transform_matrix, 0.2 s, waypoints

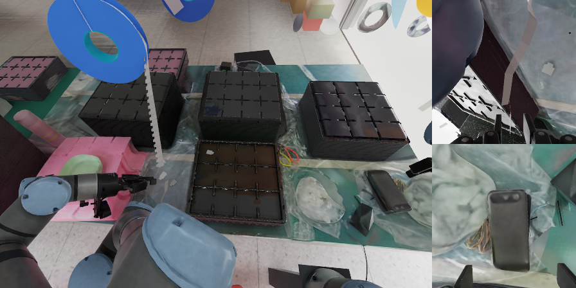R 363 -623 181, 0 0 -100, -16 99 0, 87. L 291 283 153, 38 -71 -60, 47 70 -53, 27. Camera 76 -1 764, 53 9 -84, 8 -100 -5
right matrix: -0.987 -0.159 0.003 0.363 -0.159 0.987 0.001 -0.623 -0.003 0.000 -1.000 0.181; gripper: 0.087
left matrix: -0.797 0.472 0.377 0.291 0.084 0.704 -0.705 0.283 -0.598 -0.530 -0.601 0.153; gripper: 0.027

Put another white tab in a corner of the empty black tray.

right matrix: -0.987 -0.161 0.003 0.364 -0.161 0.987 0.000 -0.622 -0.003 -0.001 -1.000 0.181; gripper: 0.088
left matrix: -0.799 0.470 0.376 0.291 0.084 0.706 -0.703 0.281 -0.596 -0.530 -0.603 0.151
